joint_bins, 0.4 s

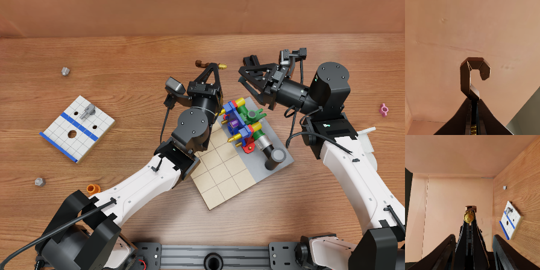R joints 7 82 56 16 -53 76, 387 -64 318, 50 86 -11, 4 -16 -99, 39. L joints -38 90 50 45 -27 -97, 409 8 314, 97 -22 9, -5 17 98, 7. Camera 25 33 888, 36 0 -93, 0 -100 0

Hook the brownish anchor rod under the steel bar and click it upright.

128 128 128 128 128 128 107 128 128 128 128 128 128 0
